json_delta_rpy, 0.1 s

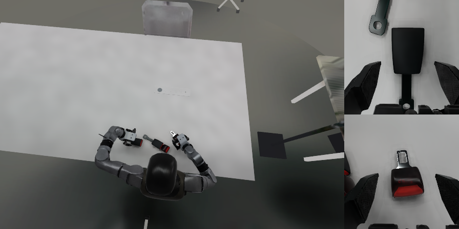R 268 -52 53, 63 50 -59, 62 -78 1, 72. L 219 247 56, -7 -42 -91, -99 14 1, 70. Camera 25 -26 1066, 38 3 -93, 10 -99 1

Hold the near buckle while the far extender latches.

{"right": {"position": {"x": -0.2, "y": -0.4, "z": 0.1}}, "left": {"grip": 0.86}}
